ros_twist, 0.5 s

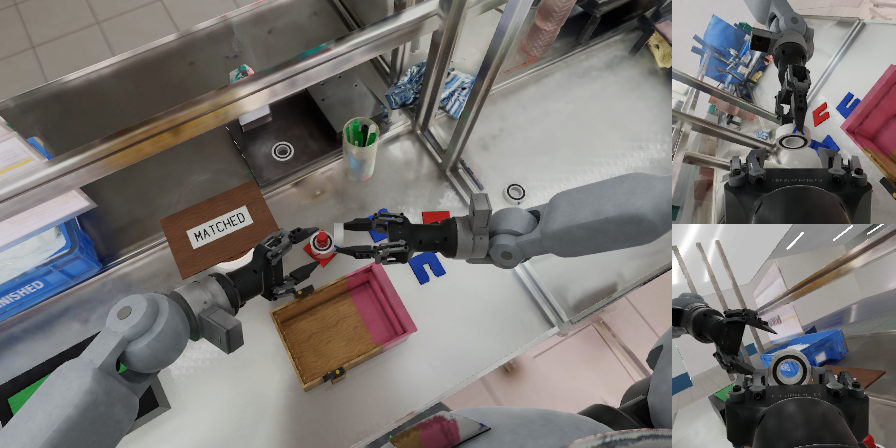R 407 -56 224, 42 91 -1, 85 -40 -34, 52. L 402 -3 247, 22 -87 -43, -55 25 -79, 64. Camera 129 85 988, 37 -17 -91, -42 -91 0

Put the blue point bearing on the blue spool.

right_twist: {linear: {x: -0.001, y: 0.000, z: -0.002}, angular: {x: 0.00, y: 0.00, z: 0.00}}
right_gripper: {position: 0.040}
left_twist: {linear: {x: 0.013, y: -0.071, z: -0.035}, angular: {x: -0.01, y: 0.01, z: -0.02}}
left_gripper: {position: 0.040}
